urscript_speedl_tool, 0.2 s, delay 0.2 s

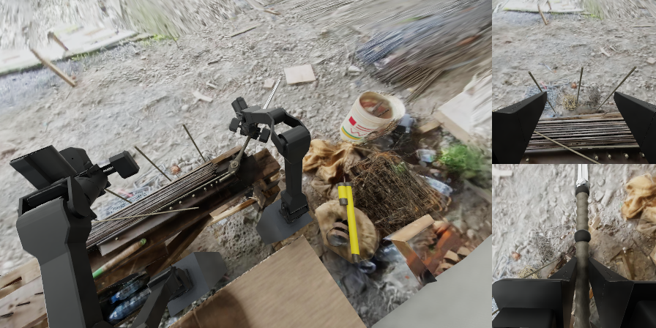R 29 742 523, 8 93 35, 93 5 -36, 9. L -387 458 207, -36 65 67, 87 -2 49, 86. Camera 747, 1 90 44, 100 -1 0

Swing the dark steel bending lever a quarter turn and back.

speedl(in_tool([-0.034, -0.187, 0.024, 0.18, -0.12, -0.76]), a=5) # right
rq_move(255) # right
speedl(in_tool([0.000, 0.000, 0.000, 0.00, 0.00, 0.00]), a=5) # left
rq_move(0) # left
